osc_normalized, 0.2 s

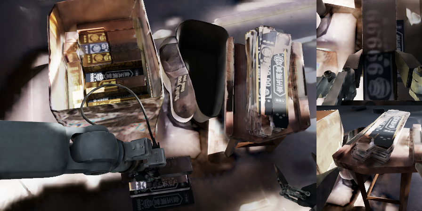R 297 -335 382, 93 24 -26, 25 -97 -2, 101. L 315 9 277, 7 -43 -90, -100 -8 -3, 41. Camera 99 15 1215, 40 -2 -92, -5 -100 0

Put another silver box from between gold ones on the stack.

[0.000, 0.000, 0.000, 0.000, 0.000, 0.000, -1.00, -0.043, -0.045, -0.314, 0.000, 0.000, 0.000, 0.27]
